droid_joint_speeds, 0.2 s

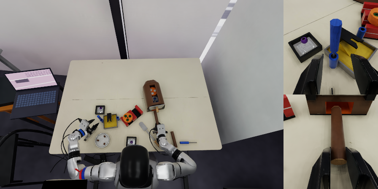R joints -13 -56 46 -21 55 2 -37, 293 -139 23, 90 16 -41, 18 -98 1, 20. L joints 1 67 12 14 -47 9 -57, 287 287 102, 71 -56 -43, -61 -79 1, 37. Camera 29 -30 1069, 43 1 -90, 0 -100 0

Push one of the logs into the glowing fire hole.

[-0.05, 0.02, 0.00, 0.03, 0.03, 0.04, 0.00, 0.93, 0.00, 0.00, 0.00, 0.00, 0.00, 0.00, 0.00, 0.55]
